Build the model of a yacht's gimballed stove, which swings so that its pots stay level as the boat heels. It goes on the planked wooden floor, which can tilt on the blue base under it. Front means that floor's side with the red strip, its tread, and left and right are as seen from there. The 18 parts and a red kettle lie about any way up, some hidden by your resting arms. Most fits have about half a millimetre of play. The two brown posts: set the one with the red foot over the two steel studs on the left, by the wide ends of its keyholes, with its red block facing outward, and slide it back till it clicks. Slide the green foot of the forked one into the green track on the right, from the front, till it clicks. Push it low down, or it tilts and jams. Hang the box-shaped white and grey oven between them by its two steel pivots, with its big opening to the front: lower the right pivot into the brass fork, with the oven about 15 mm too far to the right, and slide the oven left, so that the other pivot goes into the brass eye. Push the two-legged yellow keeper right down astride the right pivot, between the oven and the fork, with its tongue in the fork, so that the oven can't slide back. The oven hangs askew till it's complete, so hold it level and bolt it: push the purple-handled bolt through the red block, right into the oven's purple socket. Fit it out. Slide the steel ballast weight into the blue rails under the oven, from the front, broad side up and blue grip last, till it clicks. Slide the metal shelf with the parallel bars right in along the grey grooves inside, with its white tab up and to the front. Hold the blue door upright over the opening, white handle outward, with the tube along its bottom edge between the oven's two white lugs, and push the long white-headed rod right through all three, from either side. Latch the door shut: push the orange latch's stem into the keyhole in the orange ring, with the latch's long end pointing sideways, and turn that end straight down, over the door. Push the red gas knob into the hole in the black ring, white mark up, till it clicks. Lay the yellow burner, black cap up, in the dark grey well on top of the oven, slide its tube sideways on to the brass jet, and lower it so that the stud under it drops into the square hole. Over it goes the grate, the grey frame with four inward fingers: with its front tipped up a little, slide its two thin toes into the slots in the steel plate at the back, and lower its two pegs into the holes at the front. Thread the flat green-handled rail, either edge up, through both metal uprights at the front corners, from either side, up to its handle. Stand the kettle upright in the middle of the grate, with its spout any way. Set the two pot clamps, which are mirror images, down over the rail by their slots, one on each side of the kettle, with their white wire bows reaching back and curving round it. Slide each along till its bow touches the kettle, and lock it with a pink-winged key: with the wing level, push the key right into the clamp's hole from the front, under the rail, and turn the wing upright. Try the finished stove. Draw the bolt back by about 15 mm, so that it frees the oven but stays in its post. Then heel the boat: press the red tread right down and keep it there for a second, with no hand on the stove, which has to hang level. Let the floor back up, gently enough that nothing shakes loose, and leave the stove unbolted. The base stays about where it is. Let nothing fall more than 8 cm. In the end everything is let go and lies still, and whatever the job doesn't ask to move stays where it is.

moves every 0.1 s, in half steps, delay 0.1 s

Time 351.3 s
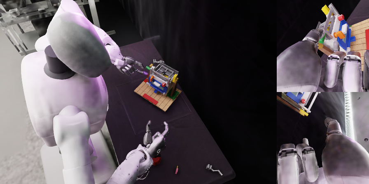C556 R521721352503508600400495503066e457679257 L504709439589505455493600496035e401646490

R494528414441490492500
R494530416435488494500e419464474
R498534400427488495500e399476476
R501536389421490496500e406480483
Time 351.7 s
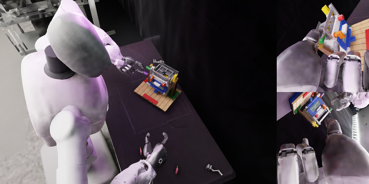C556 R519726337497545589400501496066e452665251 L504709439589505455493600496035e401646490

R502532399429492495500
R502526415439492496500
R500520442456494498500e464512501
R501512464472496499500e468526503
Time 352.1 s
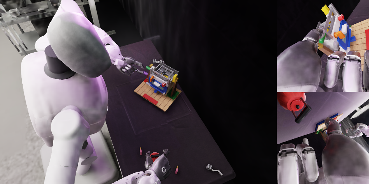C556 R520733318494582557401500489066e439661249 L504709439589505455493600496035e401646490

R502504484488500499500
R502500496
hold
hold
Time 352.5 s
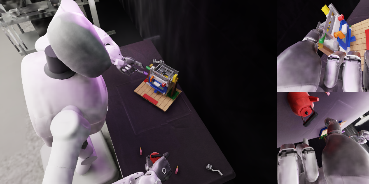C556 R520734314494587549401500488066e436664249 L504709439589505455493600496035e401646490

R499520508
R499538514
R499540514500500498490
R499538514500500498490e517518504
R499528510500500500495e510518503
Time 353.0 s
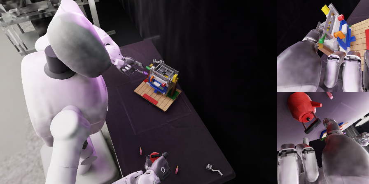C556 R519742317494587549401500488055e440665250 L504709439589505455493600496035e401646490

R501518506
R500508504
hold
hold
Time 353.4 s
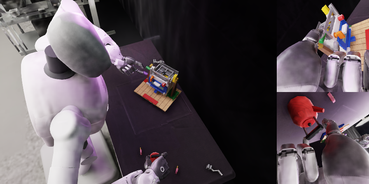C556 R519744318494587549401500488055e441667250 L504709439589505455493600496035e401646490

hold
hold
R502500500500500500480
R500500500500500500480
R500500500500500500489
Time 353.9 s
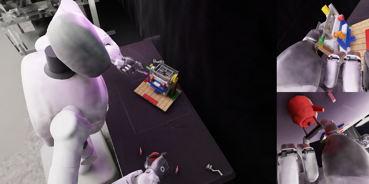C556 R520744318494587549401500488048e441667250 L504709439589505455493600496035e401646490

R500500500500500500490
R500500500500500500490
R500496500
R500490500
R500482498
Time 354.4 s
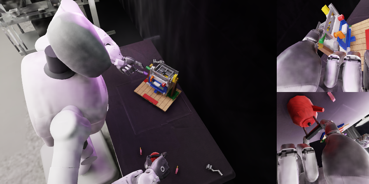C556 R520744318494587549401500488048e441667250 L504709439589505455493600496035e401646490

R500476498
R498466500
R498460500
R500476500
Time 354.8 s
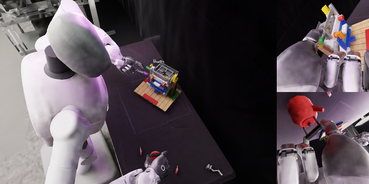C556 R520737318494587549401500488048e437667250 L504709439589505455493600496035e401646490

R500494500e490514503
Re492514503
hold
hold
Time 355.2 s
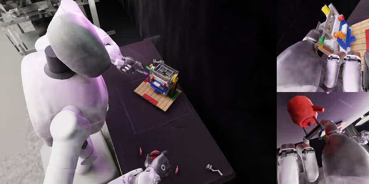C556 R520736318494587549401500488048e435668250 L504709439589505455493600496035e401646490

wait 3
R506492516508500499490 L496482498504504496505
R509486533516500500490 L492466497507508493505
R518470563528500503490 L486432499513518489509
R525458588537500505490 L482406498519526484508
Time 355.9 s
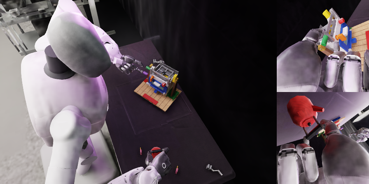C556 R521733324494582557401500488048e438669251 L502704438587503450496600501040e397645490

R527454596539498504490e555520509 L505418512526532477500
R525454594537498506490e563514512 L529438525532538473500
R523450594533496507490 L524466520521526484516
R521450592529494507490 L513488509509512493516
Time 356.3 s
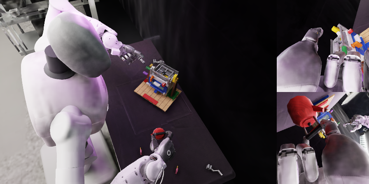C556 R526723344489562578401499487048e450672253 L504689440573502432514597518049e391641490

R519444591525494506490 L526494516513516489515
R517440589521494506490 L541494524521526484508
R517438591519492506490 L558516535524530482500
R513440593517488506490 L572536541524532480500
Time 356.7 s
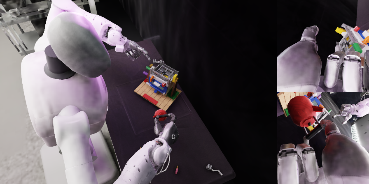C556 R530712363482547587402496482048e464675258 L511688445562504422527592527066e397640489

R511442595513484505490 L574552539521528484500
R511444595511482505490 L572562537515522489500
R509444596509480505490 L553548525509514491500
R507444596504478504490 L536532515507510493500
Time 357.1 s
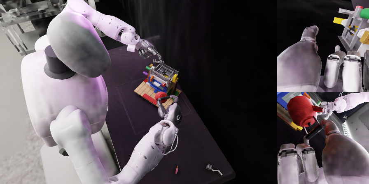C556 R532700383470538588405493470048e472691272 L526698454548510413543584533066e415641487

R505446596500476500490e570514584 L517514506504506498500
R505446598496476496490e575498587 L504504498
R505448598491476493490
R506450600489478489490
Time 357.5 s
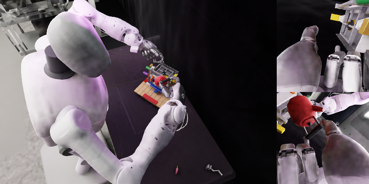C556 R533689404455540580411493454048e486694290 L529701455545511411545583533066e420643485

R510464602476482480490
R514478603465484471490
R517488597459484466490
R517496589454486464490
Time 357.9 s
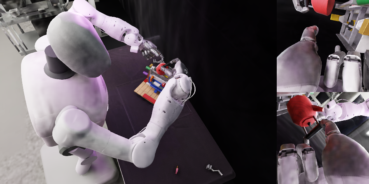C556 R536683425454563563417496444048e499686312 L529701455545511411545583533066e420643485

R513520567459488466490
R509542547463490469490e516438561
R504552524479496486490e506470525
R501550506
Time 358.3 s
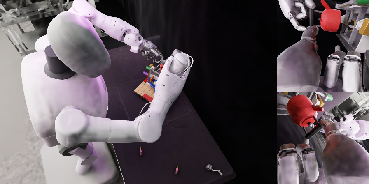C556 R539689437467586539421497438048e505673329 L529701455545511411545583533066e420643485

R500532498
R500508500
hold
hold
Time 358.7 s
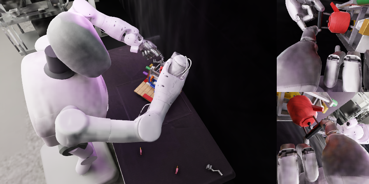C556 R539695438467587537421497438048e505674329 L529701455545511411545583533066e420643485

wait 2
R500500502
R498502502502500498490
R496504502
R498508500
R500508500
R500508500
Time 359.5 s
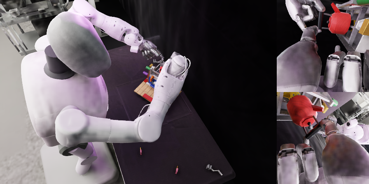C556 R538695438468587538421498438048e505674329 L529701455545511411545583533066e420643485

R500508500
R500504500
hold
hold
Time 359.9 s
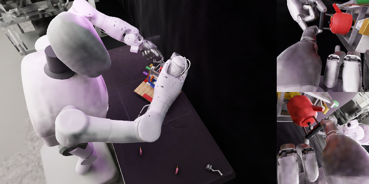C556 R538696438468587538421498438048e505675329 L529701455545511411545583533066e420643485

hold
R502504498500500500526
R504504498500500500526
R496490500500500500516
R486474505
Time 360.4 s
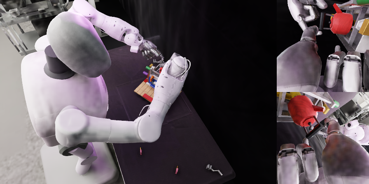C556 R538696438468587538421498438066e505675329 L529701455545511411545583533066e420643485

R483466508
R483464508
R490480505
R498496500
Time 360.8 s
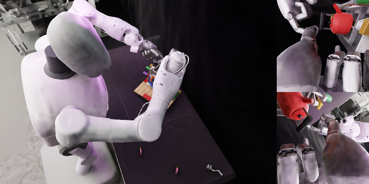C556 R535690440468587539421498438067e505673329 L529701455545511411545583533066e420643485

hold
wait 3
R513500487500504500500
R528498475500510502500
R554494453500520504500
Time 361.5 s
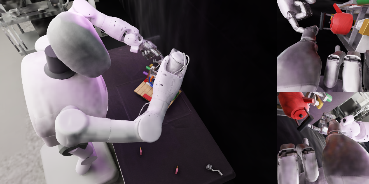C556 R537689438469587539420498440067e505673327 L529701455545511411545583533066e420643485

R574494433503526506500
R579498422501530506500
R577502422501530506500e503492445
R568512417500528504500e500492442
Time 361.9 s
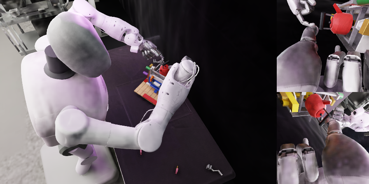C556 R552689424473585545410495456067e505674319 L529701455545511411545583533066e420643485

R564520411498528502500
R552532411496524502500
R545538407494524501500
R541542406494524501489
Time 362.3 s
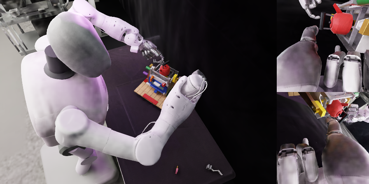C556 R564694405481586548404493475067e504674307 L529701455545511411545583533066e420643485

R539542408494522501489
R539544408494522501486
R539544408494524501492e483492447
R537544406494524501488e483488451
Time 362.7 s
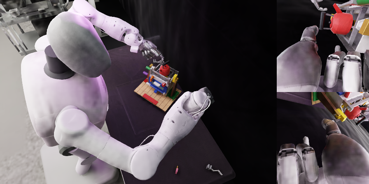C556 R573703385488588547401491492052e500676295 L529701455545511411545583533066e420643485

R539540406494522501492
R537544406494522501490
R537544408494522501494
R535546406494522501500
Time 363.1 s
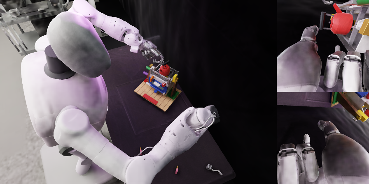C556 R581713365496590544401491509035e496675286 L529701455545511411545583533066e420643485

R531546407492522499500
R525550405492520499500
R521552406492518499500
R515554406490518499500
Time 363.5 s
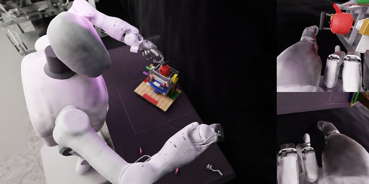C556 R587723345503592539403492525034e493675281 L529701455545511411545583533066e420643485

R509556409490518499500
R507558407490516497500e486492477
R505556407490516497500e488490479
R507554407490516497500
